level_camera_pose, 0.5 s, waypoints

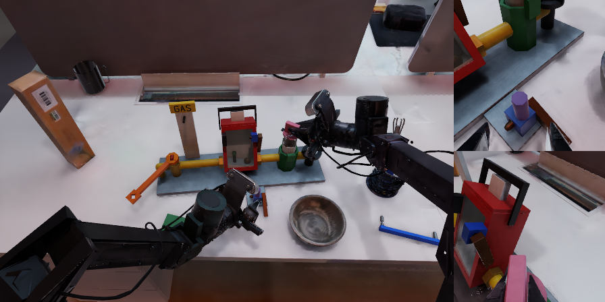R 151 539 509, -78 32 53, 57 2 82, 12. L 34 636 366, 60 42 68, 75 0 -66, 35. Camera 707, -3 77 63, 100 4 0
R538635377422532553557502582012 L508659342560542568575500434035

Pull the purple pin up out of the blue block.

R545633345423550541564549560000 L508659341560542569576499435036
